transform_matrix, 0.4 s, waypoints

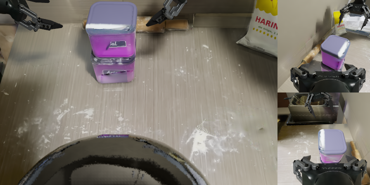R 626 -11 263, 4 70 -72, 100 -5 0, 101. L 630 213 250, 37 -72 -58, -88 -47 2, 101. Camera -24 -19 845, 58 3 -82, 2 -100 -2
right matrix: 0.032 0.999 0.038 0.626 0.715 -0.049 0.697 -0.011 0.698 0.005 -0.716 0.263; gripper: 0.101
left matrix: 0.282 -0.885 0.371 0.630 -0.508 -0.466 -0.724 0.213 0.814 0.016 -0.581 0.250; gripper: 0.101

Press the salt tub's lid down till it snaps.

right matrix: 0.027 0.999 0.037 0.624 0.714 -0.045 0.699 -0.014 0.700 0.008 -0.714 0.266; gripper: 0.102
left matrix: 0.281 -0.885 0.371 0.629 -0.509 -0.465 -0.725 0.215 0.814 0.015 -0.581 0.250; gripper: 0.102
